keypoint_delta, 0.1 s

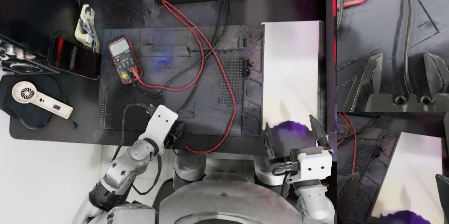R 143 593 27, -15 25 95, 99 -2 16, 84. L -126 692 43, 34 76 56, 86 -1 -52, 46. Camera 708, -20 98 9, 98 20 0

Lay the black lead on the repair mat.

R500500500 L500501500496504496504504492
